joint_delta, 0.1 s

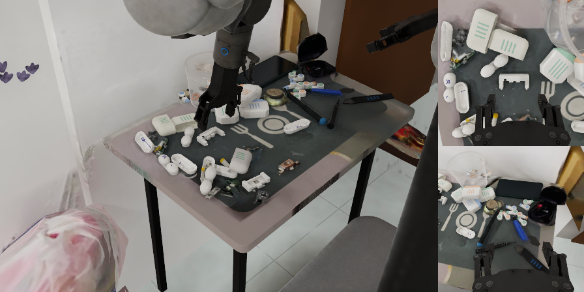R joints -59 15 2 -128 9 15 3, 254 -219 162, 79 14 -59, 16 -99 -2, 72. L joints -51 27 89 -81 -121 24 59, 412 85 56, 21 -1 -98, -7 -100 0, 65. Camera -119 650 579, 54 -58 -61, -73 -68 0

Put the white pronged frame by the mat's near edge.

R500500500500500500500499 L502499500504504500494499
